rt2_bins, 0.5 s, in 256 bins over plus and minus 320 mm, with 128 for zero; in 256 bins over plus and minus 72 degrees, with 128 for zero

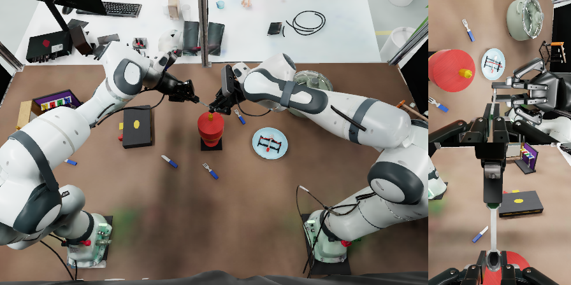R 417 -29 358, 0 70 -71, 100 0 0, 22. L 419 38 416, -3 -72 -69, 0 -69 72, 6. Camera -150 -28 1208, 44 -1 -90, -1 -100 0

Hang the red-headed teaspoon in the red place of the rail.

0 128 123 133 128 128 128 148 128 128 128 128 128 128 255
